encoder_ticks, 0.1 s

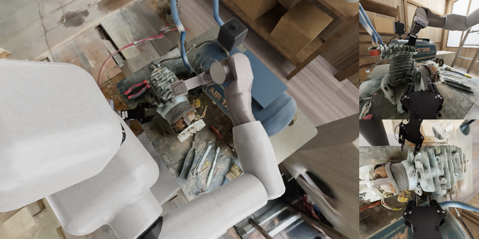R joints 75 16 -81 -80 2 -15 76, 372 91 179, -18 40 -90, 29 89 34, 36. L joints 65 -7 -5 -113 -5 -44 -42, 201 110 138, 86 -51 6, -52 -86 2, 37. Camera 128 -148 896, 17 21 -96, 77 -63 0
2899,2231,1125,1133,2072,1872,2916,36,2791,1968,1997,757,1996,1547,1568,37

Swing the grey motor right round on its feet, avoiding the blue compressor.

2889,2238,1077,1128,2063,1871,2856,36,2777,1954,2035,774,2051,1528,1669,36
